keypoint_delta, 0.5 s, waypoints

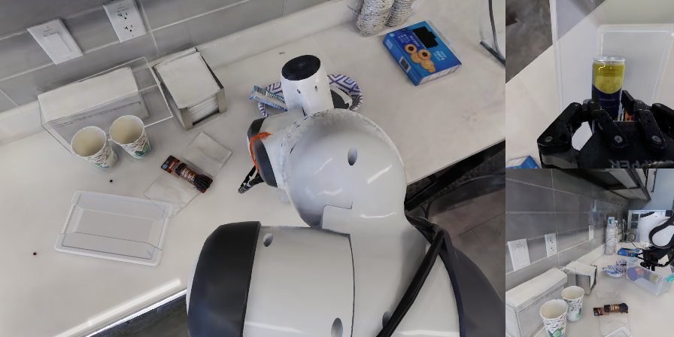R 182 786 372, 29 95 -6, -95 30 13, 43. Camera 863, 0 92 40, 100 0 0

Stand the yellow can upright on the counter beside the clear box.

R500519503508496500501501503
